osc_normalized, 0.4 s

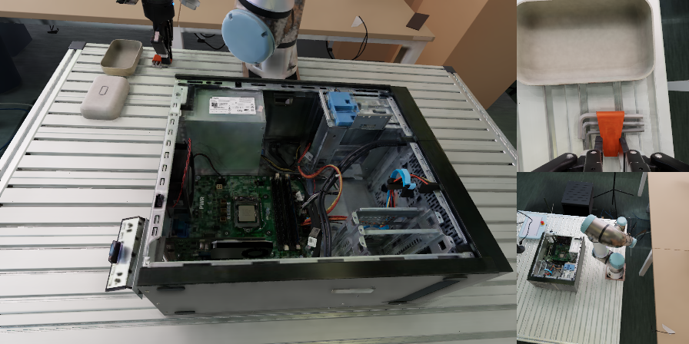R 296 -5 15, 0 0 -100, -10 -100 0, 20. Camera 129 734 483, -12 -59 -80, -99 6 10

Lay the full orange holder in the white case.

[-0.003, 0.000, 0.309, 0.000, 0.000, 0.000, 0.91]
